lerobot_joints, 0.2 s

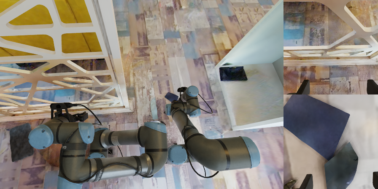R joints -90 -91 -137 -43 91 3, 366 -381 42, 0 0 -100, -5 -100 0, 88. L joints -4 -36 -108 -125 63 86, 262 306 425, 47 -3 -88, -2 -100 2, 87. Camera 60 3 1210, 34 -7 -94, -9 -100 4
{"right_j1.pos": -90.2, "right_j2.pos": -91.2, "right_j3.pos": -136.8, "right_j4.pos": -43.5, "right_j5.pos": 91.0, "right_j6.pos": 2.6, "right_grip.pos": 100, "left_j1.pos": -4.2, "left_j2.pos": -35.8, "left_j3.pos": -107.7, "left_j4.pos": -125.2, "left_j5.pos": 63.0, "left_j6.pos": 86.0, "left_grip.pos": 99}

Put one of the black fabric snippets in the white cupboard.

{"right_j1.pos": -90.3, "right_j2.pos": -92.1, "right_j3.pos": -137.3, "right_j4.pos": -42.0, "right_j5.pos": 91.0, "right_j6.pos": 1.2, "right_grip.pos": 100, "left_j1.pos": -4.2, "left_j2.pos": -35.8, "left_j3.pos": -107.7, "left_j4.pos": -125.2, "left_j5.pos": 63.0, "left_j6.pos": 86.0, "left_grip.pos": 99}
